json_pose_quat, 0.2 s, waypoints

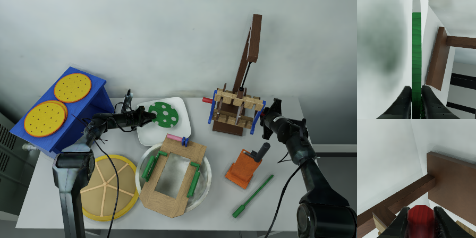R 470 -311 189, 74 3 -68, -66 22 -71, 17. L 526 119 79, 36 -83 -43, 16 -40 90, 6. Camera -2 -11 944, 51 2 -86, 0 -100 -2
{"right": {"position": [0.470, -0.311, 0.189], "rotation": [0.324, -0.577, 0.710, -0.239], "gripper": 0.017}, "left": {"position": [0.526, 0.119, 0.079], "rotation": [0.521, 0.830, 0.165, 0.114], "gripper": 0.006}}

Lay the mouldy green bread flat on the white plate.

{"right": {"rotation": [0.324, -0.573, 0.714, -0.238], "gripper": 0.000}, "left": {"position": [0.524, 0.120, 0.068], "rotation": [0.518, 0.831, 0.173, 0.107], "gripper": 0.000}}
